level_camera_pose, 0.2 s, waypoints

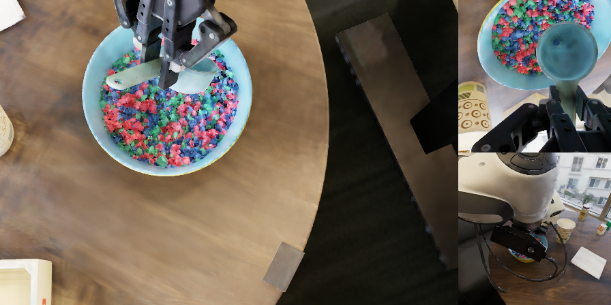R -66 676 210, -19 81 -55, 78 -22 -59, 21. Camera 816, 0 98 19, 100 0 0
R484669302481581445578478441021

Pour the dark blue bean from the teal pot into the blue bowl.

R484668303474567430585481451000
